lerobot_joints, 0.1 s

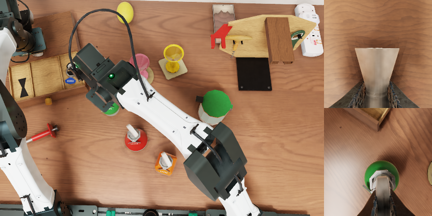R joints 49 123 111 -53 -2 -5, 336 144 137, 24 33 -91, 81 -59 0, 11. L joints 14 128 105 -44 0 -2, 513 391 81, 39 11 -91, 28 -96 0, 27. Camera 47 -26 869, 32 1 -95, 3 -100 0
{"right_j1.pos": 49.4, "right_j2.pos": 123.2, "right_j3.pos": 110.5, "right_j4.pos": -53.2, "right_j5.pos": -2.5, "right_j6.pos": -4.7, "right_grip.pos": 11, "left_j1.pos": 14.1, "left_j2.pos": 128.0, "left_j3.pos": 105.3, "left_j4.pos": -43.6, "left_j5.pos": 0.4, "left_j6.pos": -1.6, "left_grip.pos": 28}

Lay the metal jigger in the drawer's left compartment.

{"right_j1.pos": 49.4, "right_j2.pos": 123.2, "right_j3.pos": 110.5, "right_j4.pos": -53.2, "right_j5.pos": -2.5, "right_j6.pos": -4.7, "right_grip.pos": 0, "left_j1.pos": 14.2, "left_j2.pos": 128.3, "left_j3.pos": 111.1, "left_j4.pos": -48.8, "left_j5.pos": 0.6, "left_j6.pos": -1.5, "left_grip.pos": 0}
